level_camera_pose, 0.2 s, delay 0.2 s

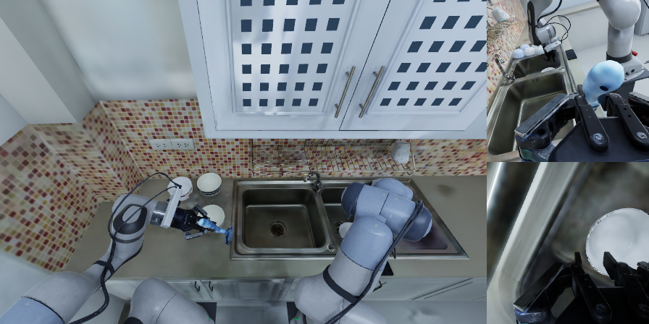R 654 1128 480, 0 100 -1, -51 1 86, 37. L -137 741 367, 93 36 -9, -16 16 -97, 25. Camera 1077, -2 72 69, 100 2 0
R664782370500600499449501586037 L466685342593536491484516403025

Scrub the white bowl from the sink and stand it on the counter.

R664784371500600499450501587038 L466685342593536491484516403000
